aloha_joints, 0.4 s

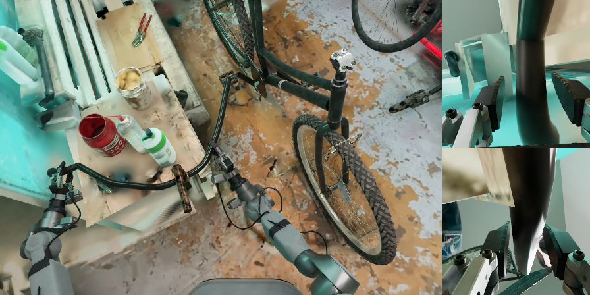R joints -45 85 -18 50 -67 8 52, 562 118 24, 75 54 37, -20 -35 91, 34. L joints 80 -54 -59 -72 54 -28 -2, 471 651 15, 96 14 -23, -23 -5 -97, 46. Camera 147 -9 997, 38 8 -92, 3 -100 -8
[1.403, -0.935, -1.031, -1.262, 0.940, -0.495, -0.028, 0.46, -0.777, 1.481, -0.314, 0.865, -1.164, 0.142, 0.909, 0.34]

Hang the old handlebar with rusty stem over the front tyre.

[1.411, -0.925, -1.022, -1.262, 0.934, -0.486, -0.031, 0.00, -0.768, 1.469, -0.337, 0.871, -1.150, 0.140, 0.903, 0.00]
